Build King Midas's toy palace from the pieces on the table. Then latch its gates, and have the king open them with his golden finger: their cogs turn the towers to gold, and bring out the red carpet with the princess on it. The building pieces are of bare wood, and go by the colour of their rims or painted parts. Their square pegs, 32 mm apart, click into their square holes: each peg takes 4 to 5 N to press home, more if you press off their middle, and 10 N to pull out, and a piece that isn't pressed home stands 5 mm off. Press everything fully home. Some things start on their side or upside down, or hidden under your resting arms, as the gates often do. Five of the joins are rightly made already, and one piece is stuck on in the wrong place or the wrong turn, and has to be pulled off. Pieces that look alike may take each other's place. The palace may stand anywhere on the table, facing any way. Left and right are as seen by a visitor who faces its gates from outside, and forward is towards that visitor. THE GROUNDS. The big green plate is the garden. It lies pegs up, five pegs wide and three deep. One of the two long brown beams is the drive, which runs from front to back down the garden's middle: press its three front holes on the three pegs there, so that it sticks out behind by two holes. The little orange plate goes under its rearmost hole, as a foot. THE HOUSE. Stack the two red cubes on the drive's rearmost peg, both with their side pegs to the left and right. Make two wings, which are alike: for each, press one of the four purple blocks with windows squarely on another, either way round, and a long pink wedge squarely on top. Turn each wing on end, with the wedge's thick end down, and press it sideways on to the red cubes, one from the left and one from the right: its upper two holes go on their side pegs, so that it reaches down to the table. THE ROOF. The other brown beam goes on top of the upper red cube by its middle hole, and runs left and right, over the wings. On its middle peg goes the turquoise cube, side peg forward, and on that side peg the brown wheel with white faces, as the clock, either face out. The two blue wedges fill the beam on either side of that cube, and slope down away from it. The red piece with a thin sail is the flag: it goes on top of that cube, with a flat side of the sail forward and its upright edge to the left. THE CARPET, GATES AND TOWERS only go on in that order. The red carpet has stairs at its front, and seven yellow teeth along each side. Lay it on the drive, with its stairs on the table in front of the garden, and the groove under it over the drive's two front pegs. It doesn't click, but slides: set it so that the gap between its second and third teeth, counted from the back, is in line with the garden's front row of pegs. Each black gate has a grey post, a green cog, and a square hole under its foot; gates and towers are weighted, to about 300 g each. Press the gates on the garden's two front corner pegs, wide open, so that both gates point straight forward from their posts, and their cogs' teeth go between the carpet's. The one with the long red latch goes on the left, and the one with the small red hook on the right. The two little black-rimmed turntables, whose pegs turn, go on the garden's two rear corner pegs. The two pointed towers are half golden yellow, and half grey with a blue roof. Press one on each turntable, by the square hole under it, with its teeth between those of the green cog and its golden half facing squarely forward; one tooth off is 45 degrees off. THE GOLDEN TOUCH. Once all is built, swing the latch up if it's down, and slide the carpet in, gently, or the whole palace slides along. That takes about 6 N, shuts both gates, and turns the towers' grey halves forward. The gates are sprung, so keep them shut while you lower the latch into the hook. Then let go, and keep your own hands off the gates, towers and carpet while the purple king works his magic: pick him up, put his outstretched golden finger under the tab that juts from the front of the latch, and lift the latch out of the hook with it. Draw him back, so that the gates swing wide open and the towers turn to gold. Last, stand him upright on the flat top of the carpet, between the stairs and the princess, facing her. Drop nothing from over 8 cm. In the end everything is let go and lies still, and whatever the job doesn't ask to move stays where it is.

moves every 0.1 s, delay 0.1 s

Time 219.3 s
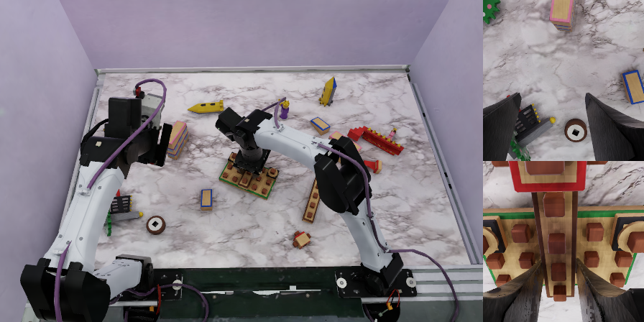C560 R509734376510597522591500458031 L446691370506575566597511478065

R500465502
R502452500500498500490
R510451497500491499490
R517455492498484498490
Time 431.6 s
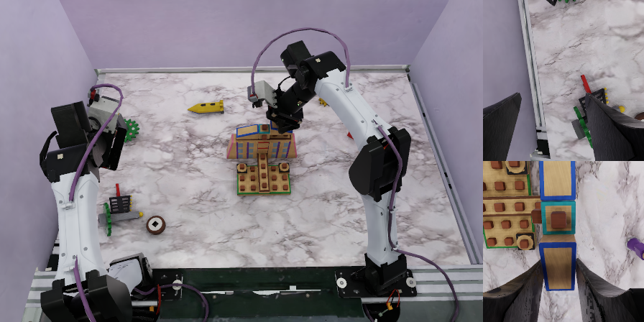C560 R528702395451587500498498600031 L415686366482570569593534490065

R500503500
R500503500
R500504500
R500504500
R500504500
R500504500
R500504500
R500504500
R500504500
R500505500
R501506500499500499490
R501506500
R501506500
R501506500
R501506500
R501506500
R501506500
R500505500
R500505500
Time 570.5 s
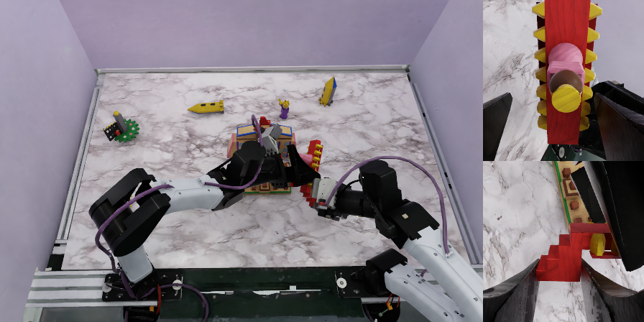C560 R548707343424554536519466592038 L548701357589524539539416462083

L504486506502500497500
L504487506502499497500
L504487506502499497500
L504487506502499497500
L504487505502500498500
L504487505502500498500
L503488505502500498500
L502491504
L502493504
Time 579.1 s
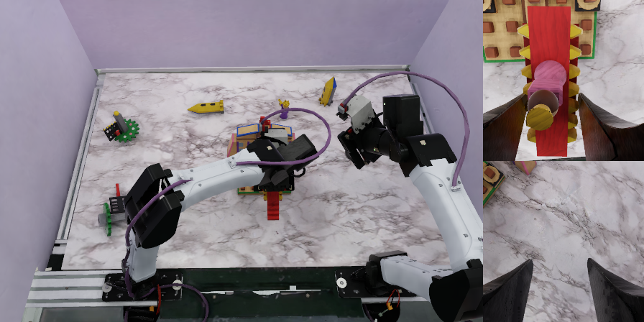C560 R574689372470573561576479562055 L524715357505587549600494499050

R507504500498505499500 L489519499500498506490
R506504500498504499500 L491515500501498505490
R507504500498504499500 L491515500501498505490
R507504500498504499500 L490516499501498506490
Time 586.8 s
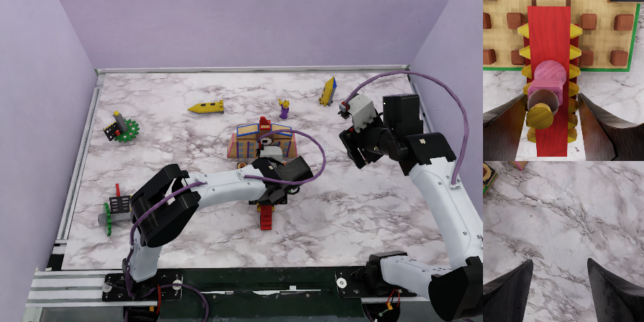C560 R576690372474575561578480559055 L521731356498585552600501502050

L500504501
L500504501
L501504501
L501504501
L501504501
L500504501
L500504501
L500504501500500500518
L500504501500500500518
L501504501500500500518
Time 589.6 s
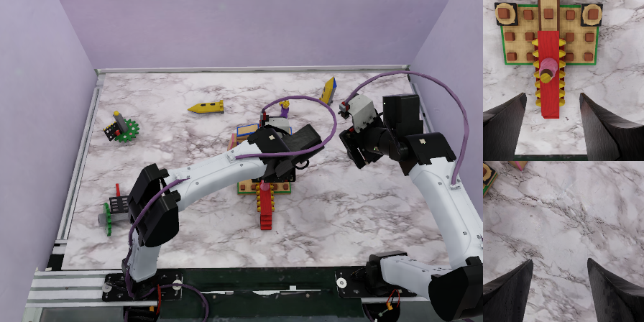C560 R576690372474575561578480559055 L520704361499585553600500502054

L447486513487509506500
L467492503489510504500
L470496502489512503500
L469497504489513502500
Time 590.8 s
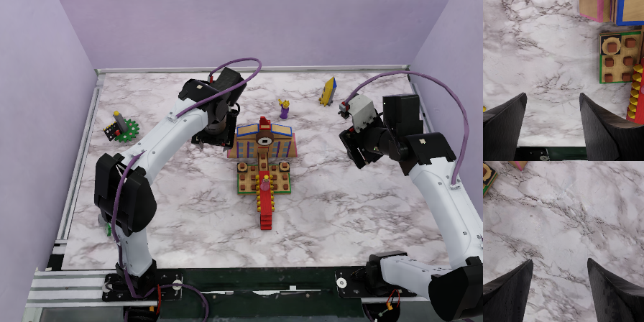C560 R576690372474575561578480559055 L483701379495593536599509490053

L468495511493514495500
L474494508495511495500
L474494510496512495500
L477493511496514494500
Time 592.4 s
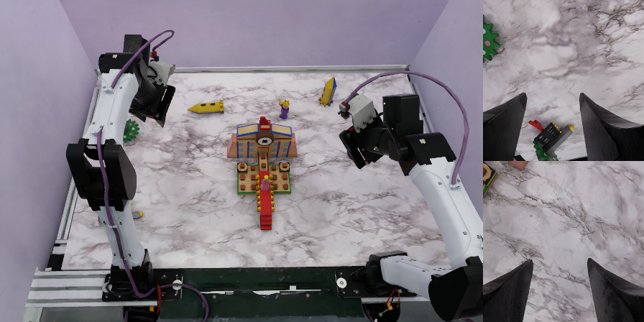C560 R576690372474575561578480559055 L441700400509595531594502466053

L475498518502514491500
L481498515502511492500
L479500515502511492500
L481500514502513491500
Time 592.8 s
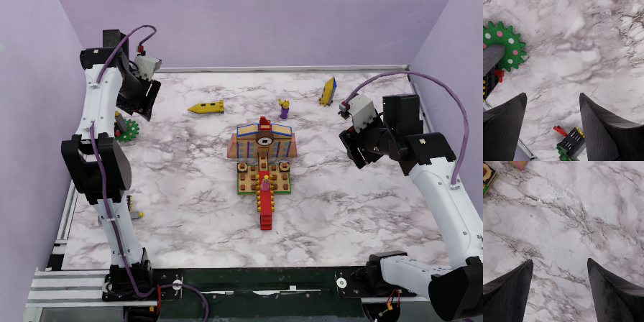C560 R576690372474575561578480559055 L431700405513594533592501461053

L476498518504514491500
L471500518505512491500
L474502513504512491500
L483501510504512491500
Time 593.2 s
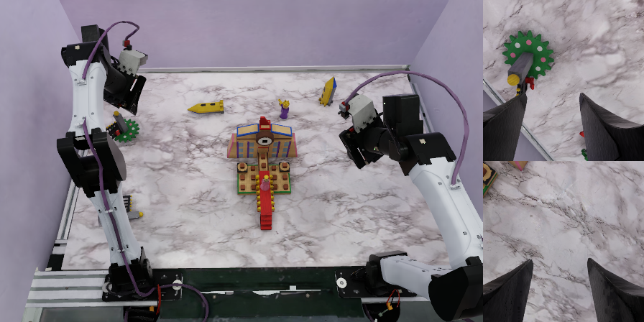C560 R576690372474575561578480559055 L420700411516592536589502455053

L495500507503511492500
L499500505503510492500
L500500504503509492500
L498500504503508492500
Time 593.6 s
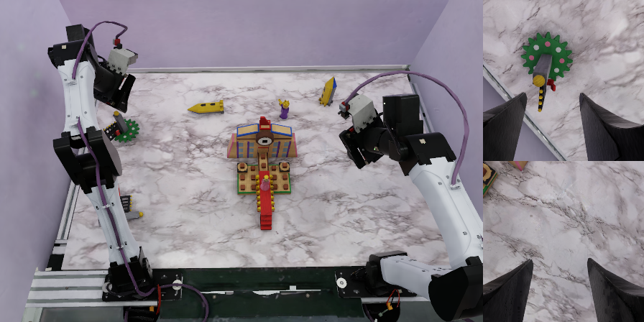C560 R576690372474575561578480559055 L414701414519591538587502450053

L497501504503507492500
L500501502502506492500
L502500502502506492500
L502500502502506492500
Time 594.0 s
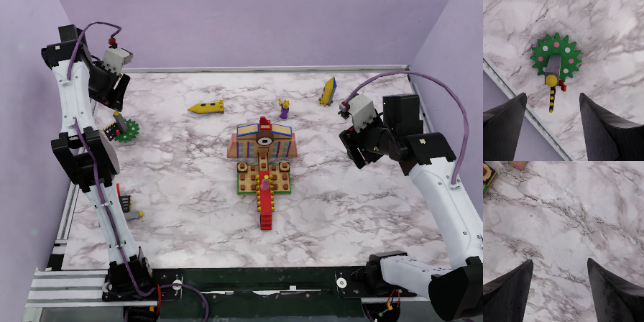C560 R576690372474575561578480559055 L411701415521590539585503448053

L501500503502506492500
L501501502502506492500
L503501500501505492500
L507501499501505492500
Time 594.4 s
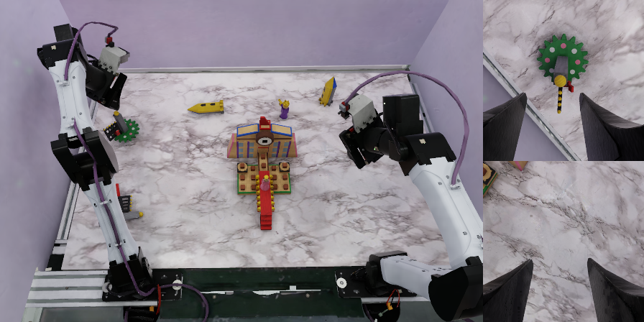C560 R576690372474575561578480559055 L409701416521589540585504447053

L509499499501504493500
L509499500501504493500
L509499500501504493500
L509499500501504493500
L509499500501504493500
L509499500501504493500
L509499500501504493500
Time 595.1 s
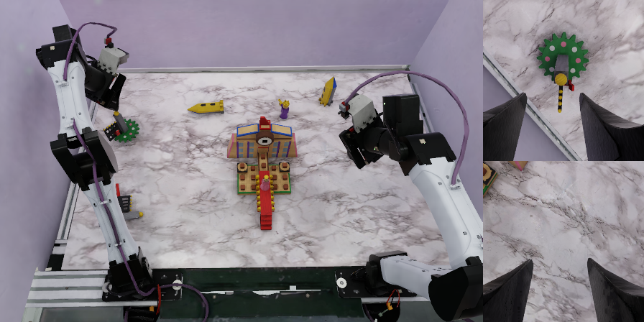C560 R576690372474575561578480559055 L408701416522589540584503446053

L508500500501504493500
L507500500501503494500
L505501499500502496500
L504500500501501497500
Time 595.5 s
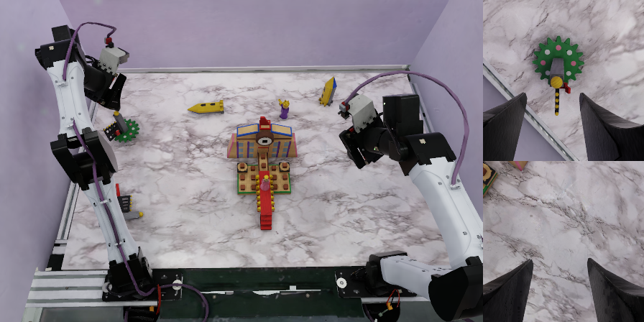C560 R576690372474575561578480559055 L410701416526588540583500444053

L503500500
L503500500
L502499501
L502498501
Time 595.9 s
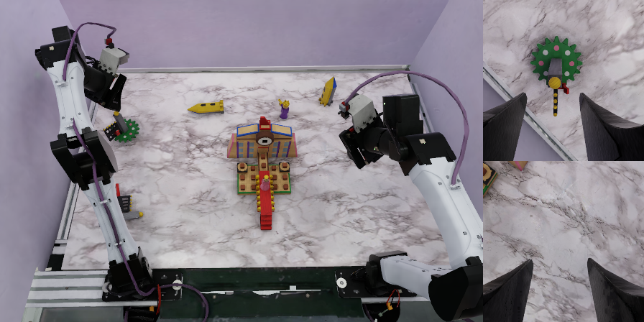C560 R576690372474575561578480559055 L410701416527588539583499444053

L502498501
L502498501
L502498501
L502498501
L502498501
L501498501
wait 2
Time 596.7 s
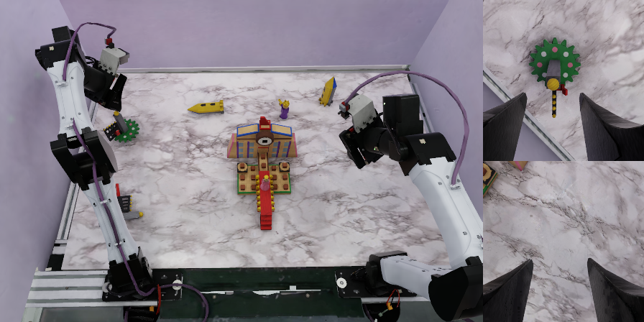C560 R576690372474575561578480559055 L411702416529587539582498443053

L500498500
L500497500
L500495500
L500492501
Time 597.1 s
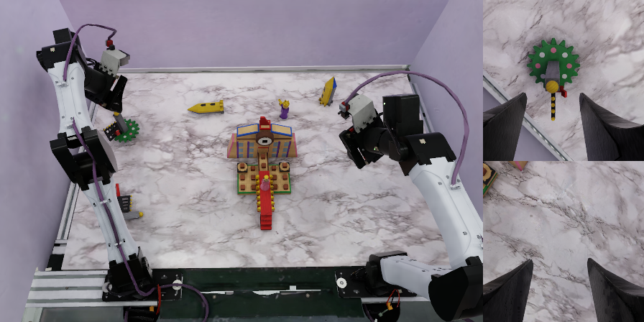C560 R576690372474575561578480559055 L411703416529588538582497444053

L500490501
L500490501
L499497501
L499503500
L499509500
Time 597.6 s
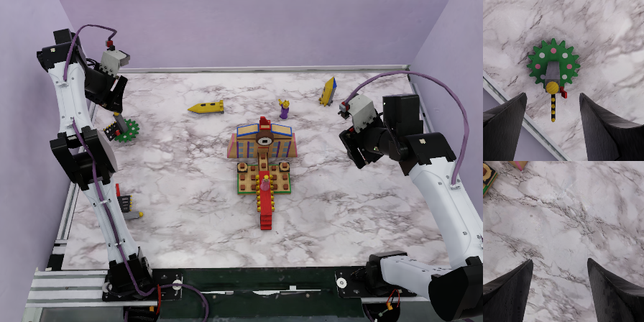C560 R576690372474575561578480559055 L411705416530588537582496444053

L498506502504500502500
L496502506507501503500
L496501506507501504500
L496501506507501504500
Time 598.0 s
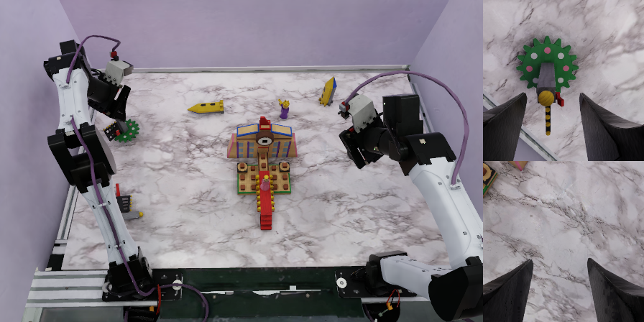C560 R576690372474575561578480559055 L411713414531589535582494443053

L497501506507500503500
L497501506506500503500
L497502506506500503500
L497501506506500503500
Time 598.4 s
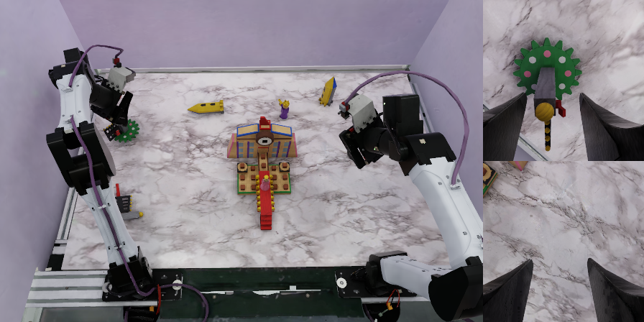C560 R576690372474575561578480559055 L411719414530588536582495443053

L497502505505500503500
L497496505505500503500
L497495505505500503500
L497495504505500503500
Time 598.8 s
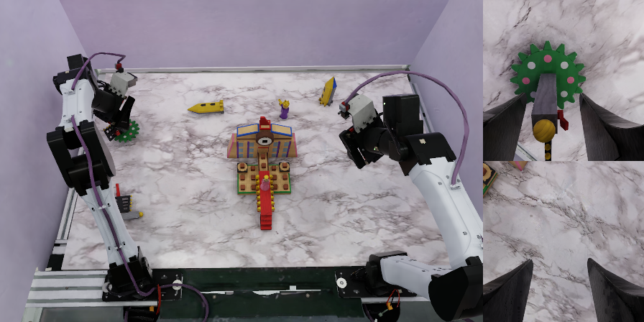C560 R576690372474575561578480559055 L411723415530588536582496443053

L498496503504500502500
L498493503504500502500
L498492504504500502500
L498494503504500502500
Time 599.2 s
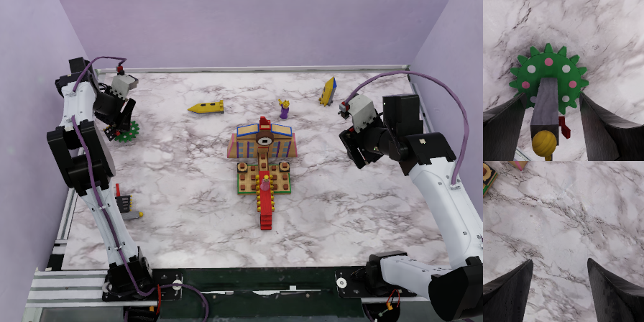C560 R576690372474575561578480559055 L411726415530588537582496443053

L498496502503500502500
L498496502503500502500
L498492503503500502500
L498491503503500502500
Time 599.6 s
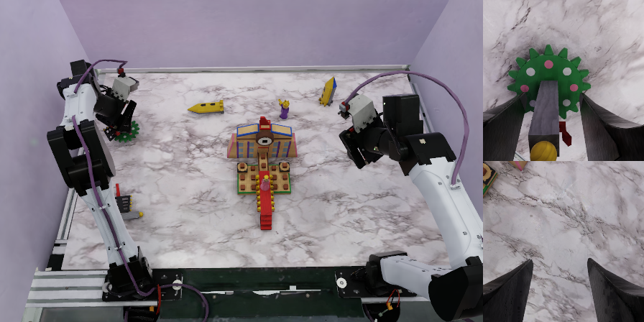C560 R576690372474575561578480559055 L411728415530588537582497443053

L498490502503500502500
L498490501503499502500
L499490501502499502500
L499489501
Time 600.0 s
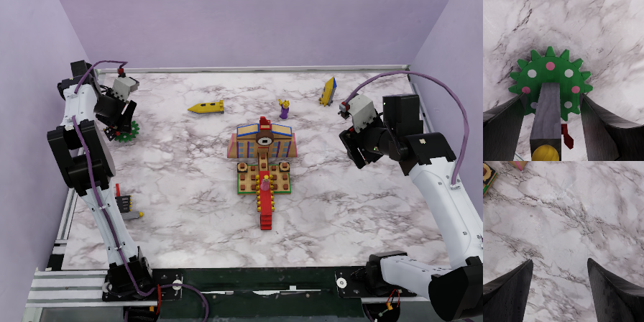C560 R576690372474575561578480559055 L411729415530588538582497443053

L498487502503499502500
L498486502503499502500
L498486502503499502500
L499487501503500502500
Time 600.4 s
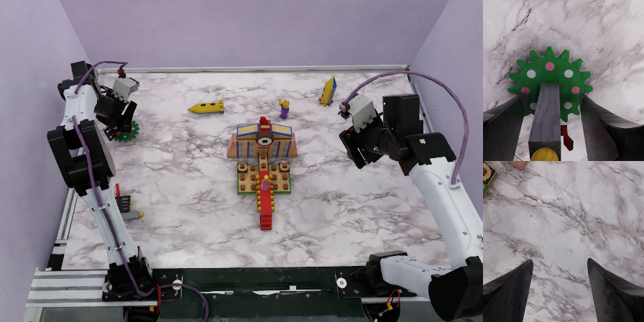C560 R576690372474575561578480559055 L411729415530588538582497443053

L498487501502499502500
L499487501
L499486501
L499486501
L498486501
L499486501
L499486501
L498486501
L498486501
L499486501502499502500
L499486501
L498486501502499502500
L499486501
L499486501502499502500
L498486501
L498484502
L498481503
L498481503502499502500
L498481503502499502500
L499484502
L499486500
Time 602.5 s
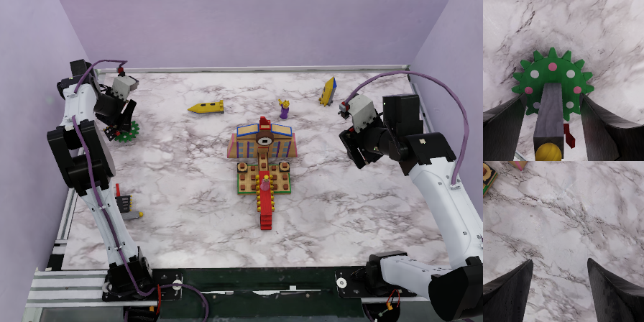C560 R576690372474575561578480559055 L410728416529587539582498443053

L499486501
L499486501
L499486501
L499486501
L499486501
L499486501
L499486501
L499486501
L499488501
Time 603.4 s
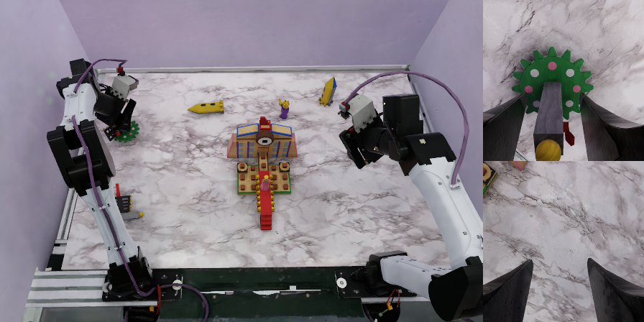C560 R576690372474575561578480559055 L410727416529587539582498443053

L499490500
L499491500
L499491501
L499491501
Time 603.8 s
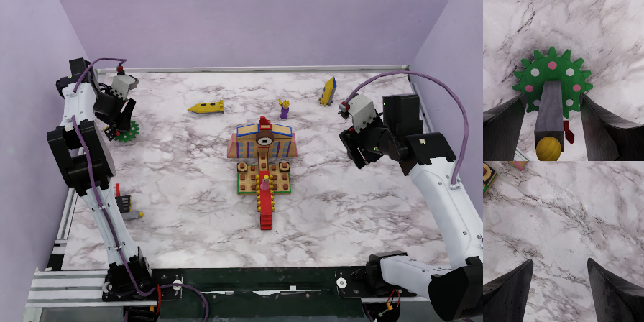C560 R576690372474575561578480559055 L410726416529587539582498443053

L499491501
L499491501
L499491501
L499491501
L499493501
L499496500
hold
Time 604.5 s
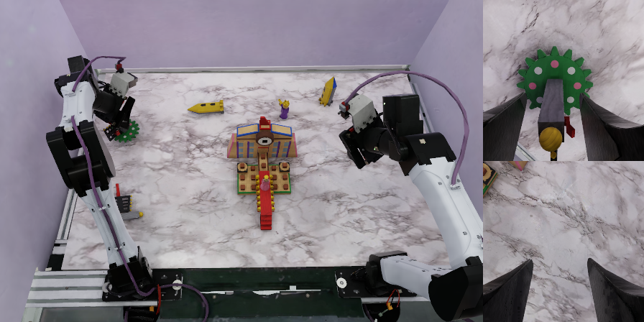C560 R576690372474575561578480559055 L410724416529587540582499443053

L500502499
L500502499
R511498501501505500500 L500502499499499500460
R521497502501511501500 L500502499499499500460
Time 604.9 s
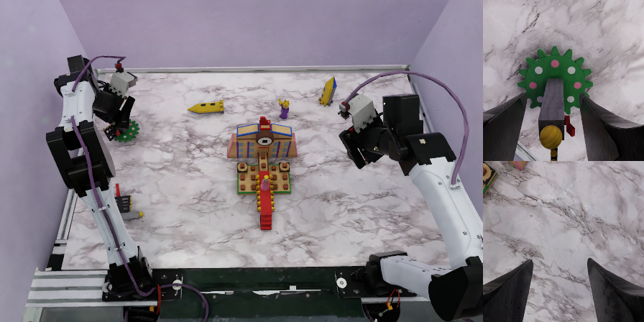C560 R576690372474575561578480559055 L410724416529587540582499443048

R533495502501518501500 L500502499499499500460
R540494501502522502500 L499502500500500501482
R543492498503524502500 L499502500500500501483
R544490496503525502500 L499502500500500500483
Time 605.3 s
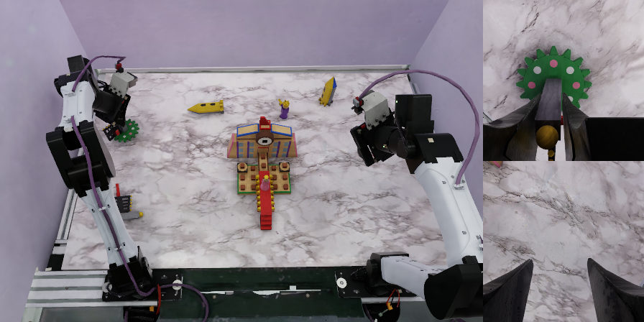C560 R585690373482575564586481546055 L410724416529587540582499443018

R543490494503525502500
R542492493503526502500 L499502500
R539492492503524502500 L499492501
R536492491503522501500 L499482502
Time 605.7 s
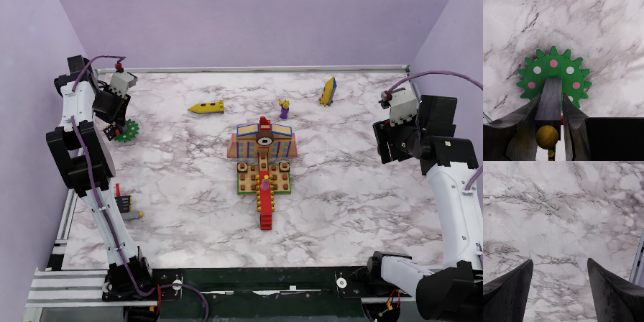C560 R598688372496573568595482524055 L410724416529587540582499443018

R528493492503518501500 L502467501
R522494493502515501500 L506458502501501501490
R515495494502511501500 L507467499
R510496496502508500500 L518473492497502501490
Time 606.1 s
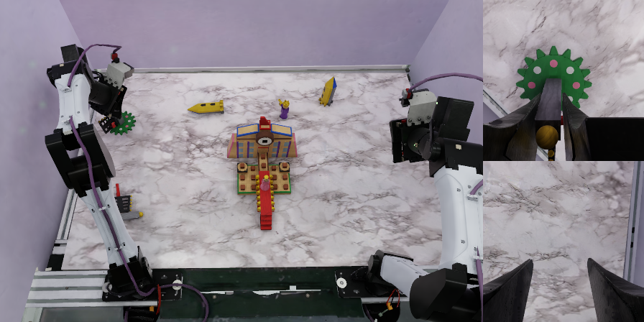C560 R606686370507572569598483509055 L410713417528586542582502443018

R506496496502505500500 L525477487495502500490
R504496497502504499500 L529478487496503501490
R504497497501504499500 L534470487498504501490
R504498498501504499500 L534464486501504502490
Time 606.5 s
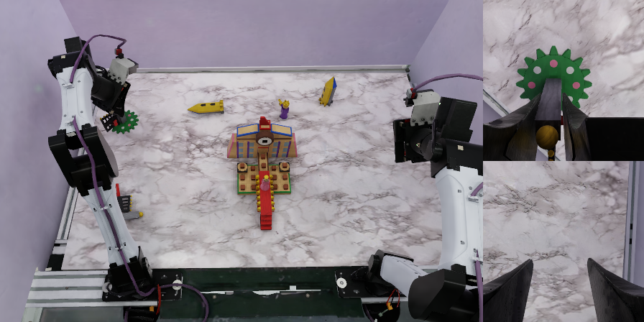C560 R607686370508571569598483506055 L415708414528589536581498441018

R504498498501503499500 L529464487502503503490
R503498498501503500500 L530464484503504503490
R503498498 L532468482502504503490
R503498498 L529476482500503503490
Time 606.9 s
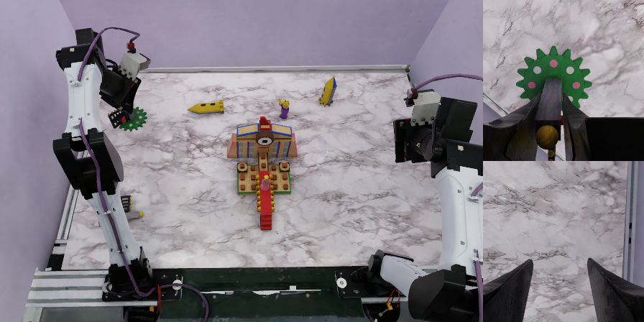C560 R607686370509571569598483505055 L425699410528589536578501437018

R503498498 L530480478498504503490
R503498498 L531483476498504503490
R503498498 L526487477498503502490
R503498498 L527485474498503503490
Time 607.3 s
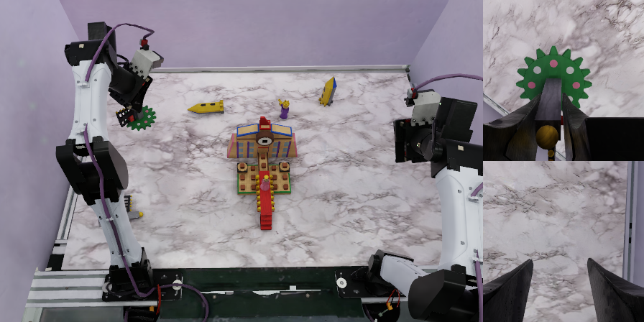C560 R607686370509571569598483505055 L434691404528590535575503433018

R502498498 L527482473499504503490
R502499499 L524485476499503503490
L526486473499503503490
L527487471498503503490
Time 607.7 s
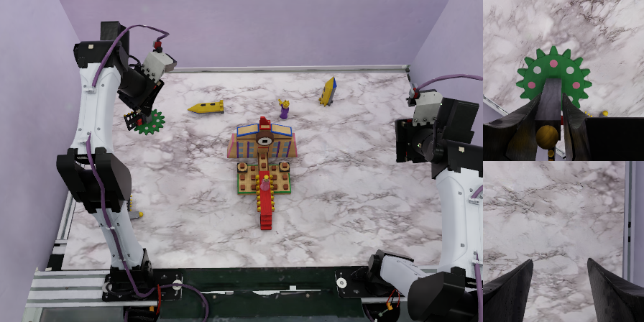C560 R607685370510571570599483503055 L442685396527590533571504430018

L523490473498502503490
L526491472498502504490
L527492472498500504490
L524495475497499504490
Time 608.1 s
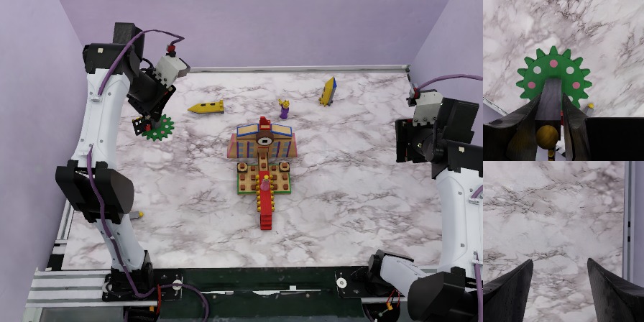C560 R608685369510571570599483503055 L451680388526591531568505427018

L527496475497498504490
L528498475497496504490
L525500478497495504490
L529501477498494504490
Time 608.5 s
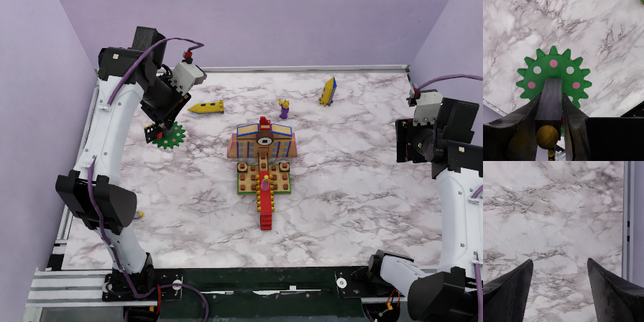C560 R608685369511571570598483502055 L460677379524592529567506426018

L530501478499491504490
L526502482499491505490
L530502483500489504490
L530503484500487504490
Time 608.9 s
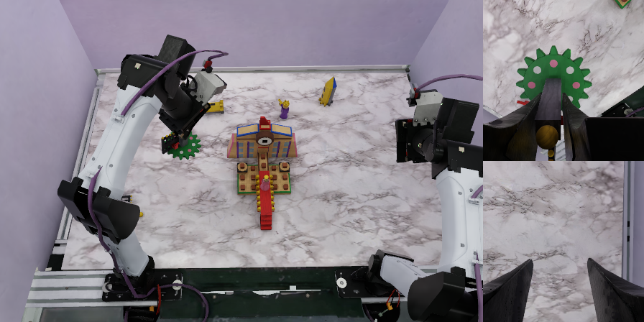C560 R608685369511571570598483502055 L471676371521594529569506428018

L527503486501487504490
L530503484502487503490
L531502483503486502490
L527502485504486503490
